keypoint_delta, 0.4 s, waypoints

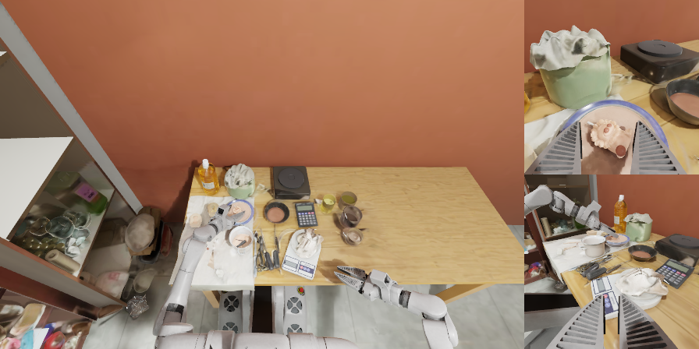R 325 1065 349, -71 47 52, 59 0 81, 19. L -141 1171 718, 38 54 76, 89 0 -45, 77. Camera 1241, 0 77 64, 100 0 0

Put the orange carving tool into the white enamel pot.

R499501500498501495503501502 L462466424474482531510482501
